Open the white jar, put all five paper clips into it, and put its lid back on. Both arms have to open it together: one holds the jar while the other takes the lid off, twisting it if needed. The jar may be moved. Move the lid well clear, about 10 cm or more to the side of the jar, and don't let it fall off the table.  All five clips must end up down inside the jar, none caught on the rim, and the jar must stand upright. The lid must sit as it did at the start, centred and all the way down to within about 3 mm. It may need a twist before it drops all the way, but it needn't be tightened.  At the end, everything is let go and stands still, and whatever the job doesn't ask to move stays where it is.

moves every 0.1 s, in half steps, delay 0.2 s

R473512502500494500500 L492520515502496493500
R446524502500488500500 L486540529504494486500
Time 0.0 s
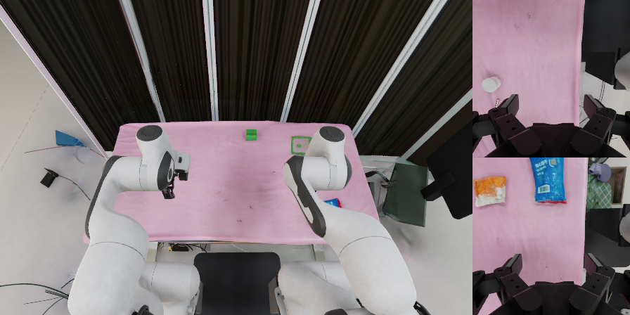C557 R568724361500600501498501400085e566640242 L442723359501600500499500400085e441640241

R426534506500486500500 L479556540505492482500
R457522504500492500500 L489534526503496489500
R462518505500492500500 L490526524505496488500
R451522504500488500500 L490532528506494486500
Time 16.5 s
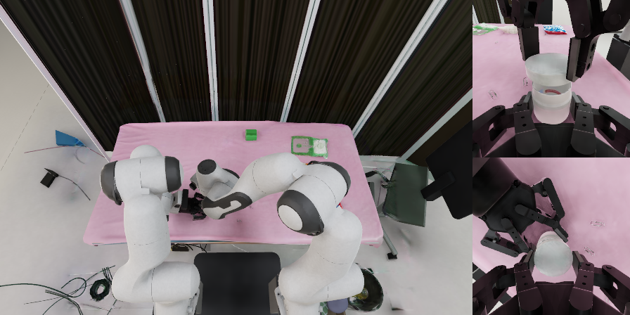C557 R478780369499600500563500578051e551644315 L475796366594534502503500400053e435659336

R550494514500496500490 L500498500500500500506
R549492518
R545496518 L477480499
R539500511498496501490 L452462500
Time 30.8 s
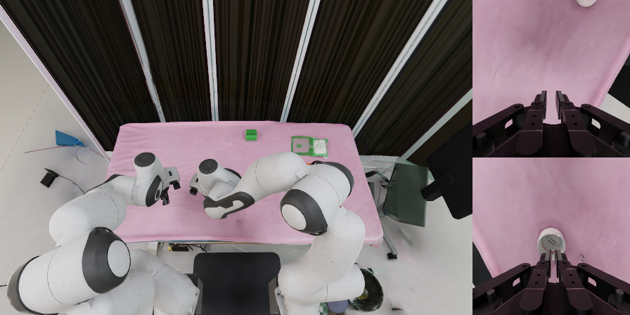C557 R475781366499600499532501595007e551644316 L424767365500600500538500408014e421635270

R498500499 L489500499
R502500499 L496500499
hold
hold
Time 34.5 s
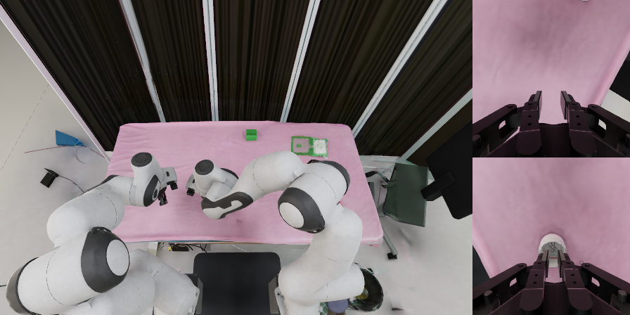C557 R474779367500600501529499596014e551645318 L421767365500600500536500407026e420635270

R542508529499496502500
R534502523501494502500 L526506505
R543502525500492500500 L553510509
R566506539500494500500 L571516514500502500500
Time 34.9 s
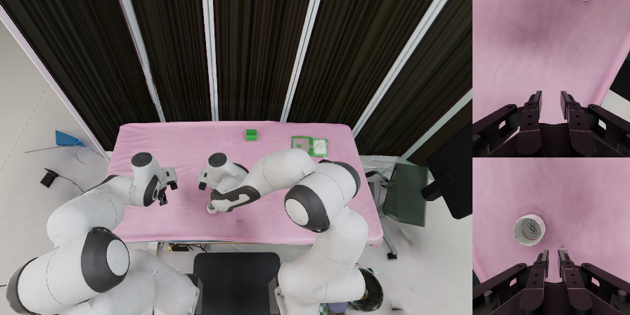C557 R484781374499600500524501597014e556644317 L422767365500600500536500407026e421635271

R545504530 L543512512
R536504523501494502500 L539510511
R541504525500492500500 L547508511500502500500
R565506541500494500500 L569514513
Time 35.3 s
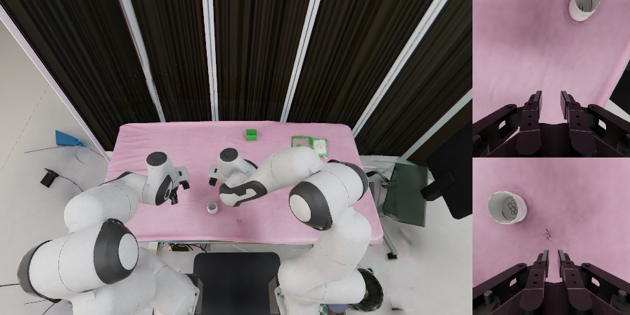C557 R495782380500600500520500598014e559644318 L433770367500600500535500407026e425634277

R547504530 L545512511
R535504525501494502500 L539510511
R542504529500492500500 L545510511501502498500
R563506542500492500500 L567514513
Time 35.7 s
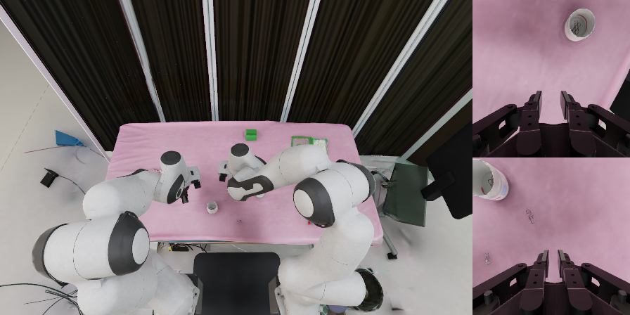C557 R505783386500600500516501599014e563644319 L444772369499600499534500406026e430634283

R545508530 L545512511
R535506525500496500500 L539510511
R543504531500494500500 L546510513500502500500
R565506543500492500500 L565516514
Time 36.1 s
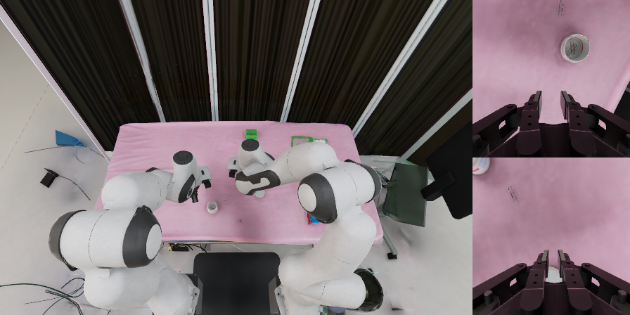C557 R515784393500600500512501599014e567646321 L454774371500600500533500406026e436634288

R547506530 L548514513
R537506524500494500500 L536512510
R540504530500492500500 L539514511501502498500
R563506542500494500500 L558520512
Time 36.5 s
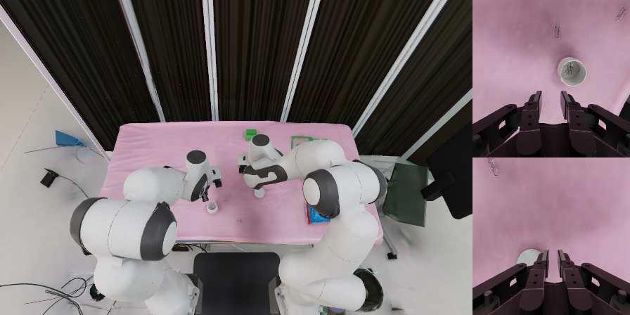C557 R525785399499600500507500600014e571647323 L465776373499600499532500405026e443634293

R547508530 L541518511
R537506524500494500500 L533518511
R540504530500490500500 L533520511502502499500
R557506537500492500500 L545526509
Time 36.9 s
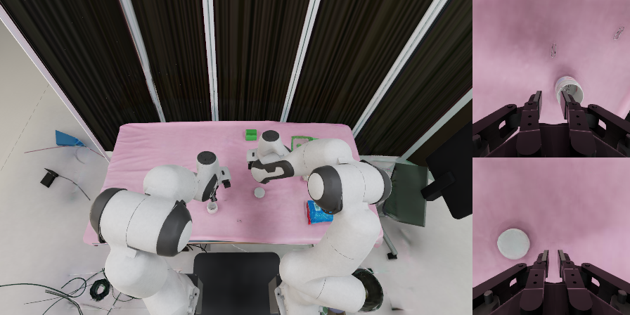C557 R535786406499600500503500600014e576649325 L474780375500600500530500405026e451636298

R559512536500492500500 L543532510500502500500
R545512530500490500500 L533528511
R528506523500494500500 L520522511500502500500
R527510519500494500500 L519520507
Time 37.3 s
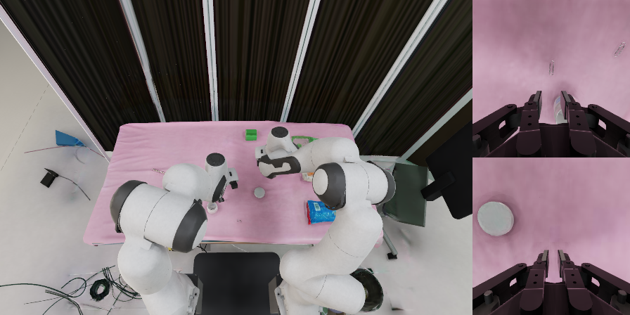C557 R547788413499600500497500600014e579652328 L482786377500600499528499404026e459639301

R523512514500490500500 L516518506502502499500
R522512516500492500500 L514520506
R519512515500494500500 L510518505500502500500
R513512509500494500500 L508512506
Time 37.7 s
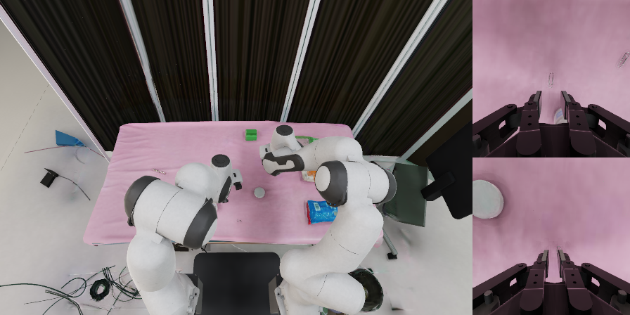C557 R552790416499600500492500600014e582654330 L486790377499600500527500404026e464641305

R510512505500494500500 L508510506499502498500
R511508507500494500500 L506510505
R509508508500494500500 L506510505502502499500
R506510507500492500500 L507510504
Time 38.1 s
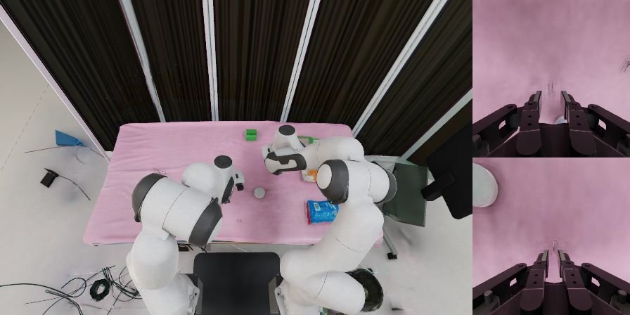C557 R554792418499600500488500599014e584656331 L488792378500600499525499403026e466643306

R508512506500492500500 L507512504500502500500
R506508505 L503508503
R503504503 L499502504
hold
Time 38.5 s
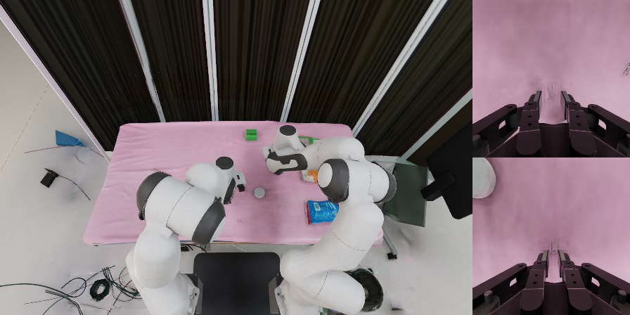C557 R556794419499600499483501599014e585658333 L489794378499600499524500403026e468644308

hold
hold
hold
hold
hold
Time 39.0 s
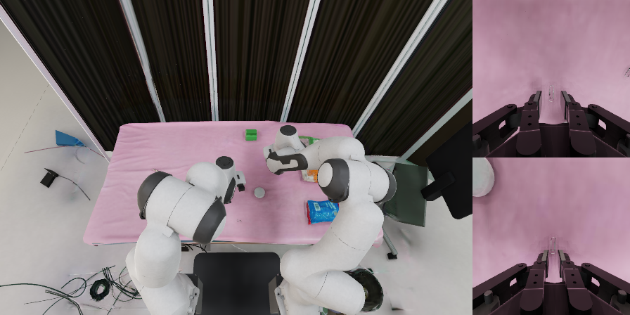C557 R556794419499600500483500599014e585658333 L489794378499600499524499403026e468644308

L498506501502496499500
L496512499502492499500
L496516499502492499500
L498514501
L503510503
L501508504
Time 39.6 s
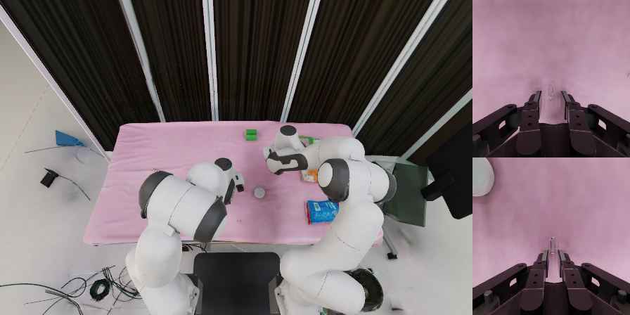C557 R556794419499600500483500599014e585658333 L488796378500600500528500404026e469645309

L501510504
L501510504
L501510504
L501506504
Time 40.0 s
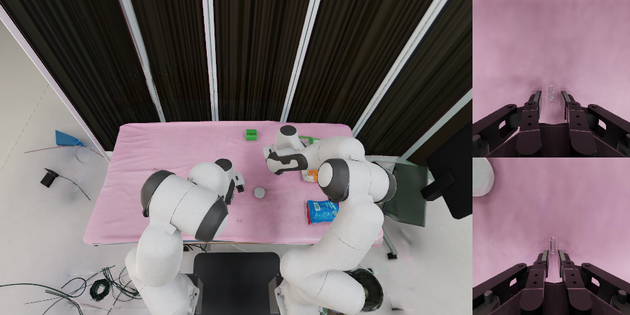C557 R556794419499600500483500599014e585658333 L489797378500600500528500404026e469645310

L499504502
hold
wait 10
L501502502500500500474
L501502502500500500474
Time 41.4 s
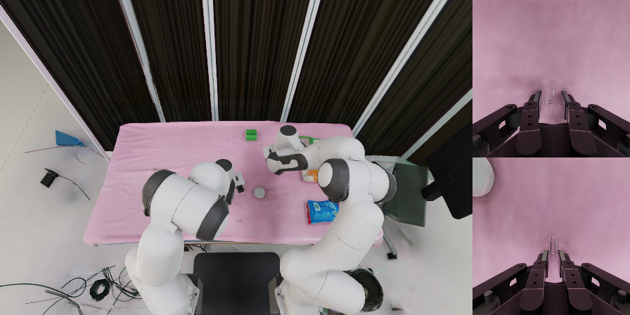C557 R556794419499600500483500599014e585658333 L489798378500600500528500404026e470646310

L501502502500500500477
L500502500501500502487
L500502500501500502493
L500502500500500500493
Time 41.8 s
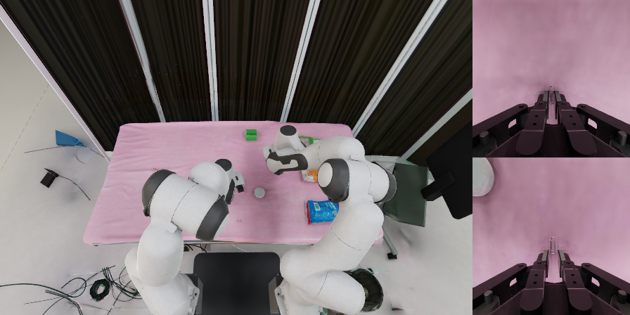C557 R556794419499600500483500599014e585658333 L489797378500600500528500404007e470646310

L500490500500500500493
L500478500
L489444491498502501493
L477416480498506501493
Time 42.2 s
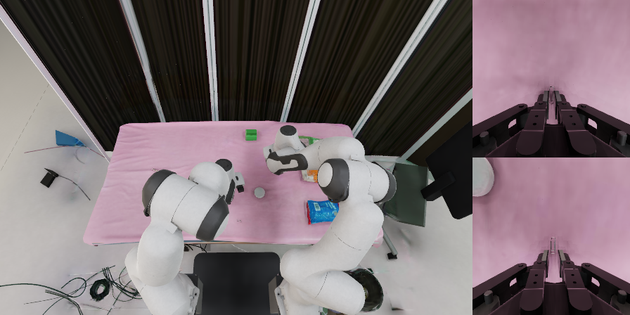C557 R556794419499600500483500599014e585658333 L489797378500600500528501404007e467644308

L466416471500506500493
L466434471500506500493
L465464469500508500493
L469476472500506500493
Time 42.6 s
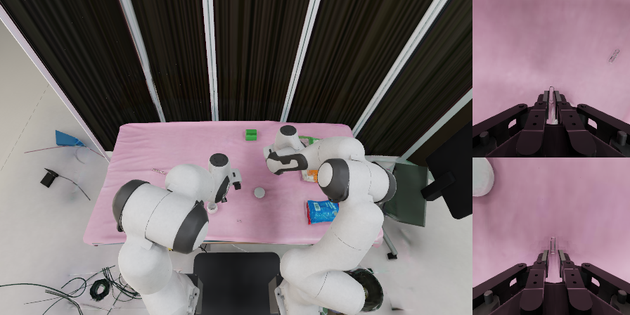C557 R556794419499600500483500599014e585658333 L483782374500600500524500403007e456637299

L477488480
L481496485500504500493
L483500486500506500493
L481502485
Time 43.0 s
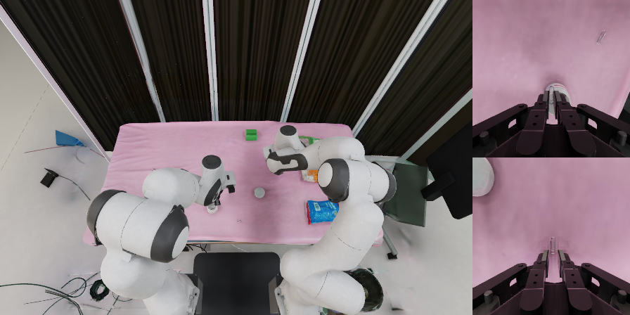C557 R556794419499600500483500599014e585658333 L478779370500600500520500402007e447635294

L486502488502504499493
L491504490502506499493
L491506492500506500493
L493504496
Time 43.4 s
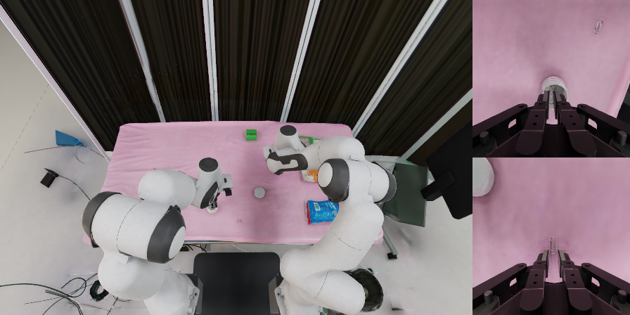C557 R556794419499600500483500599014e585658333 L475781367499600500517500401007e446635294

L493506498499502498493
L494508495499504498493
L494510495502504499493
L497504497
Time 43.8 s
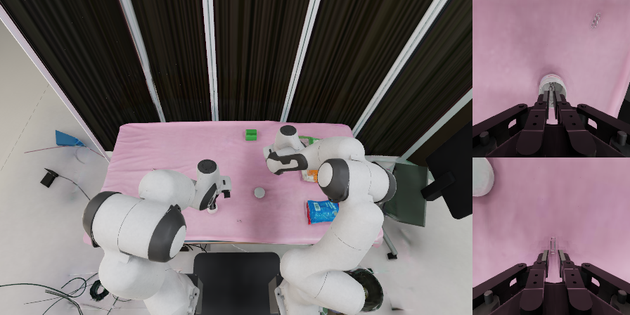C557 R556794419499600500483500599014e585658333 L474782366500600499514499401007e447635294

L500498500
hold
hold
hold
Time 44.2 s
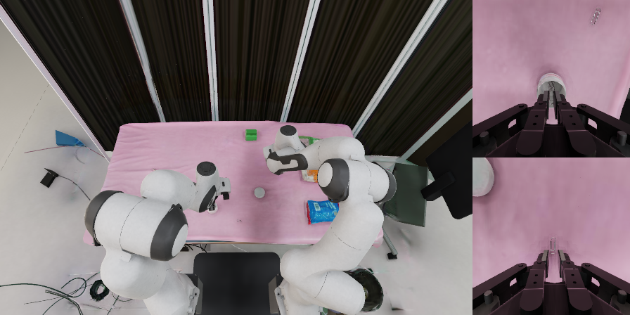C557 R556794419499600500483500599014e585658333 L474783366500600501513501401007e447635294

hold
hold
hold
hold
hold
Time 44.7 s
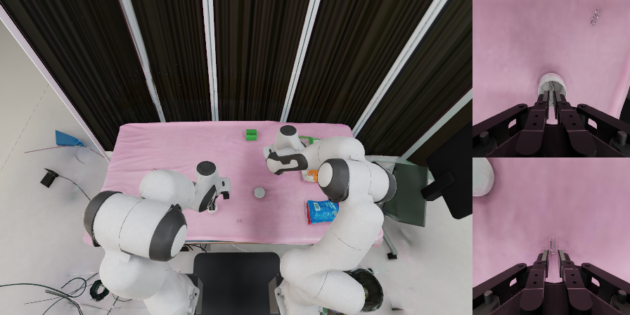C557 R556794419499600500483500599014e585658333 L474783366500600500513500401007e447635294

R491504498500498500512 L499504498
R484510496500498500512 L499506498
R482512495500498500509 L500506500
R489510497 L501506502
R498506499 L499508502
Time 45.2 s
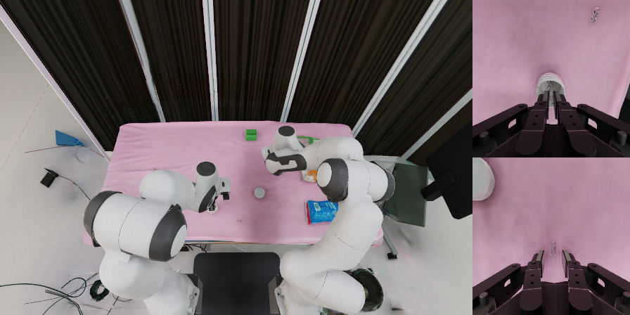C557 R553795418499600499482500598026e584658333 L474783366500600500513500401007e447635294

R500508500 L499512502
R500510500 L499514502
R500510500 L499514502499502498493
R501506502 L501512502
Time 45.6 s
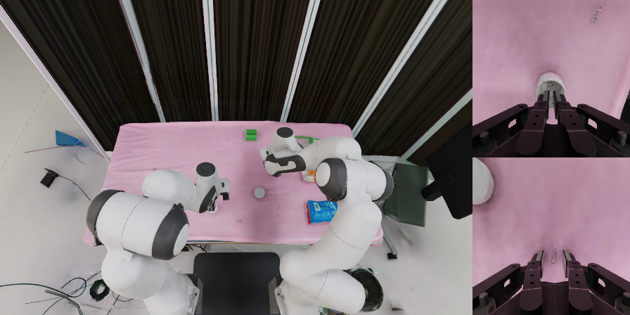C557 R553797418499600500482500598026e584659334 L473785366500600500513500401007e448635295

R501508502 L499510502
R501508502 L501508502
R500508500 L501504502
R500508500
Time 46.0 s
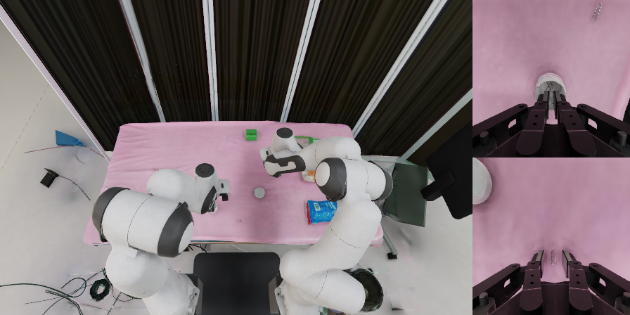C557 R553797418499600500482500598026e584659334 L473786366500600500512500401007e450636297

R500508500
R500508500
R500508500
R500508500
R500508500
R500508500
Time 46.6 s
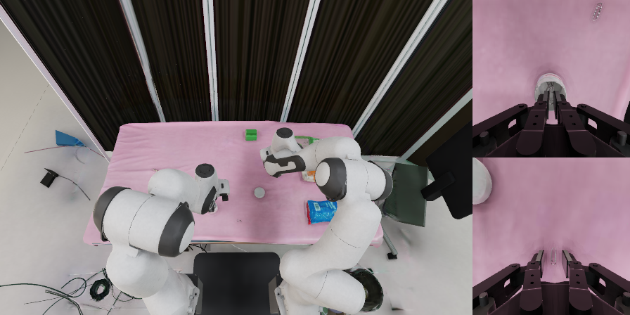C557 R553797418499600500482500598026e584659334 L473787366501600500512500401007e450636297

R500508500
R500508500
R500508500
R500508500
R500506500500498500474 L500500500500500500514
R500506500500498500474 L500500500500500500507
R500506500500500500477 L500498500500500500507
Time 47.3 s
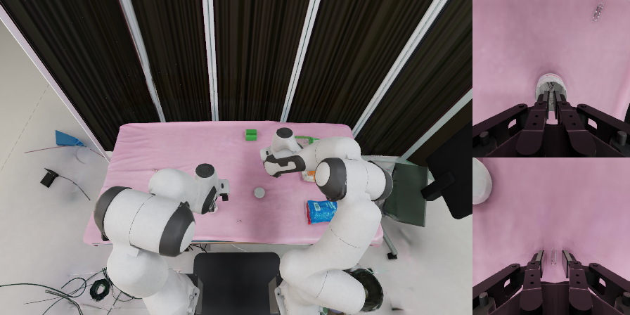C557 R553797418499600500482500598023e584659334 L473787366500600500512500401007e451636297

R501502496498500501487
R501502496498500501493 L500478500
R501502496498500501493 L500456500
R501490496498500501493 L479440498
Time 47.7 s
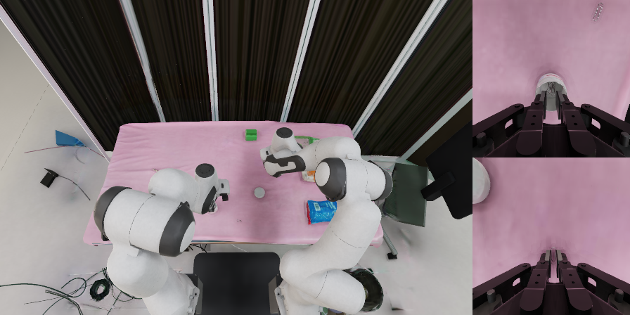C557 R552797419500600500481499598007e584659334 L473786366500600500512500401014e448635295

R501478496 L455444497498502501500
R478464484498502501493 L450462494
R455462468498504501493 L463472495500504500500
R441464457498506501493 L467476495
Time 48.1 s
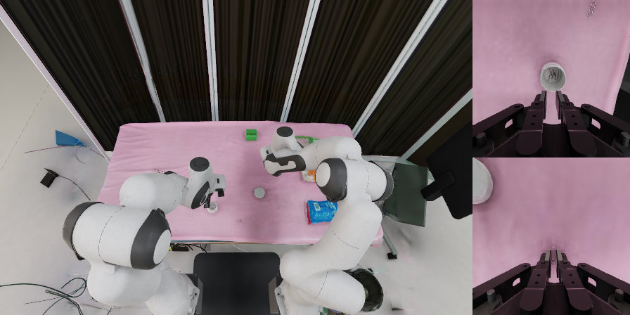C557 R552793418499600500482500598007e583657332 L466775366500600500511500401014e437633287

R466476471 L476484497
R472478475500504500493 L472486496
R459478468500506500493 L467488495499504502500
R440470460500506500493 L457482496
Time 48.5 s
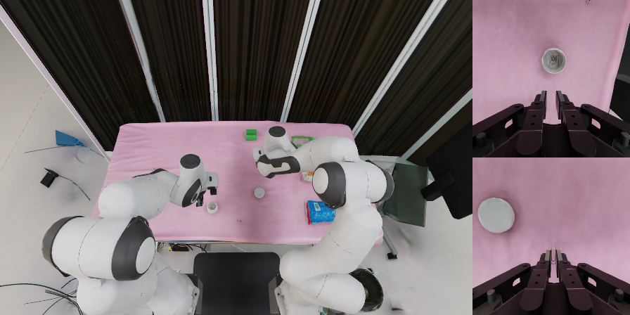C557 R543788412500600500485500599007e578651327 L461771366500600500510500401014e431633281

R460476472 L470484497
R467486474498504501493 L474494495
R461492468498506501493 L469500495500502500500
R439486456500506500493 L458496498499504498500
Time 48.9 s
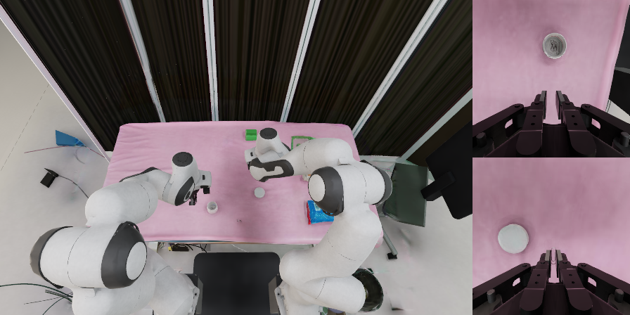C557 R533783406500600500489500599007e573647323 L454769366499600499509500400014e427634277

R457486469 L470494499
R465494473500504500493 L474498495
R460500470 L472500496501502502500
R437498458499504502493 L461498495
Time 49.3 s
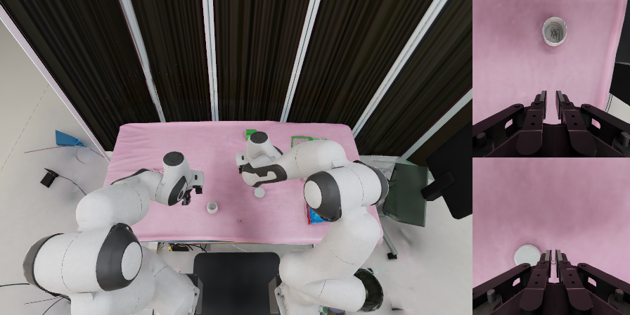C557 R523781399500600500492500600007e569645320 L448768366500600499507499400014e425634275

R455494470 L474496497
R465494473500506500493 L478498496499504498500
R459500468500506500493 L474500497
R436500455500506500493 L463498496
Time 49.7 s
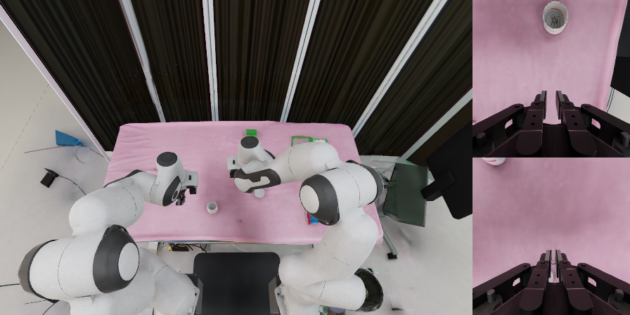C557 R514780393499600500496500600007e566644319 L441768366500600500505500400014e424634274

R458498471 L476498497
R468496476500504500493 L484498496500502500500
R460500470498506501493 L482500497
R437500456 L472500498500504500500
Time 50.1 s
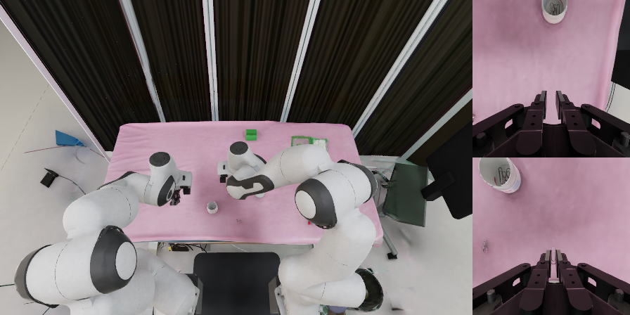C557 R504780387500600500499500600007e562644318 L436768365500600500504500400014e423634272

R456500472500502500493 L480498498
R468500478500506500493 L485498498
R463500474500508500493 L482500497500502500500
R447500464 L476500497
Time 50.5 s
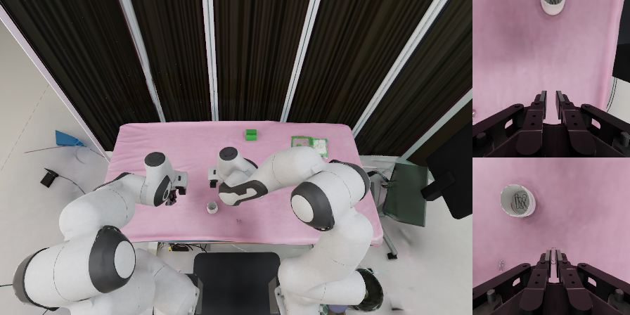C557 R494780380499600500503500600007e559644317 L432768365500600500503500400014e423635272

R445500462499506498493 L477500499500504500500
R459502475499508498493 L481498499
R470502484 L485500498e486504494
R474504485500506500493 L484500496500502500500
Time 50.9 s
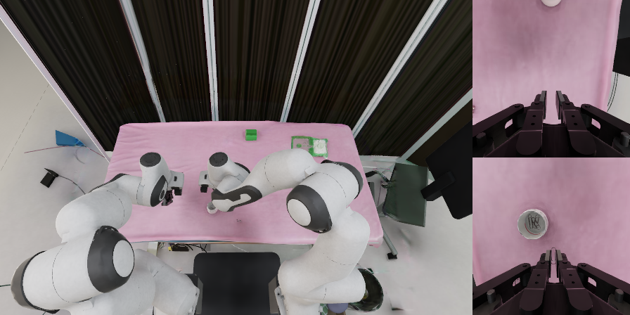C557 R483780373500600500507500600007e555644317 L427768365500600500501500400014e422635271

R479502487500508500493 L489500497500504500500
R476502484 L491498498
R479502485500504500493 L491500498
R487504491500506500493 L491500498500502500500
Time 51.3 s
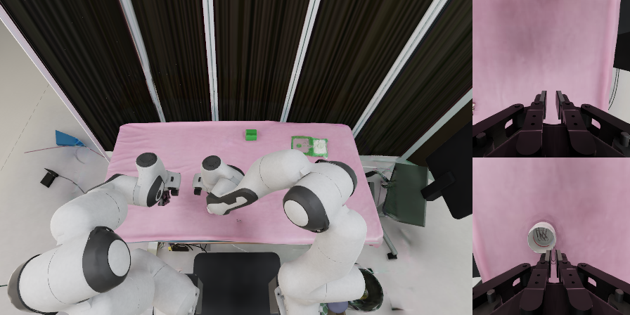C557 R477780369499600500511500599007e553645317 L425768365500600500499500400014e421635271

R489504493500506500493 L489500497500504500500
R490504495 L491500498
R490504495500504500493 L493500498
R488506495500506500493 L493500498499502498500
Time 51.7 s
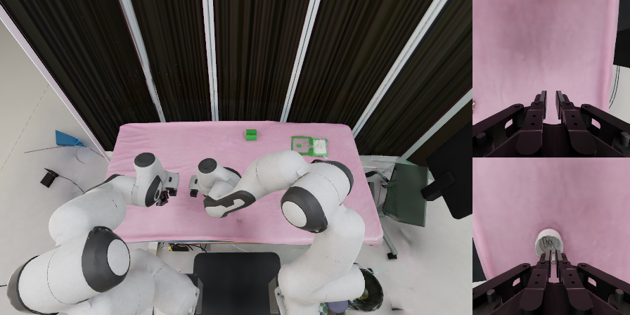C557 R475781367499600500515500599007e552645318 L423768365500600500497500400014e420635270

R488506495500506500493 L491500498500504500500
R493504498 L494498500
L499498498
hold
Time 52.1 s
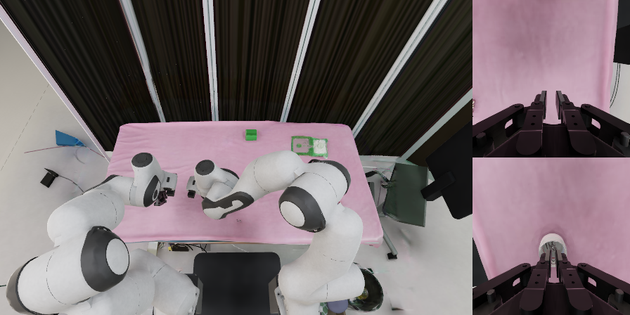C557 R473782366499600500518500598007e551646318 L421768365500600500496500400014e420635270

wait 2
R502506499
R502512499
R504516499
R501516498
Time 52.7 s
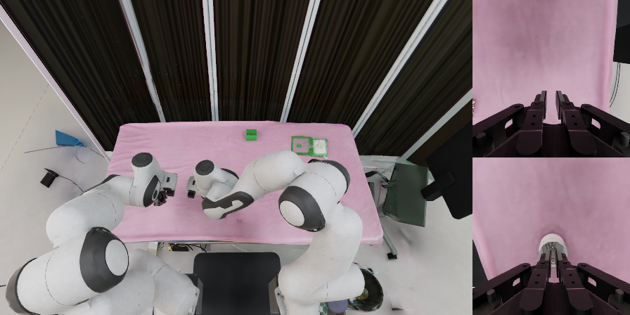C557 R473783366499600500518500598007e551646319 L421767365500600500495500400014e420635270

R501514498
R502510499
R502506499
hold
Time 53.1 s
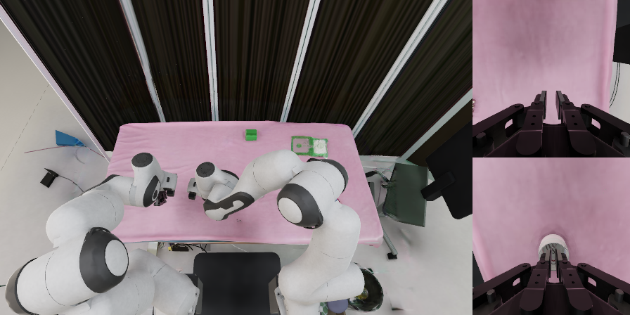C557 R473786366499600500518500598007e550647321 L421767365500600500496500400014e420636270

hold
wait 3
R500500500499500498514 L500500500499500498512
R500498500499500498507 L500500500500500500512
R501498502500500500507 L501500502500500500509
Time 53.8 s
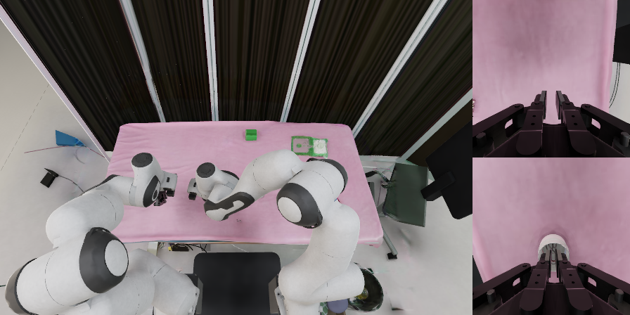C557 R474786366499600500518500598007e550647321 L421768365500600500496500400017e420636270

hold
R502478499
R499456498
R519440509
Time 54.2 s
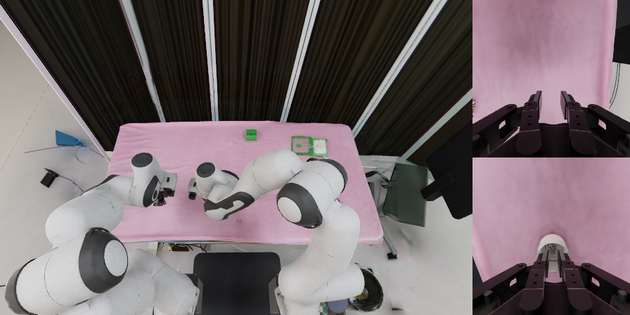C557 R473785366499600500518500598014e551646319 L421767365500600500496500400026e420636270

R537444518
R546454522
R544464522 L530504495
R546470522 L560510490500502500500
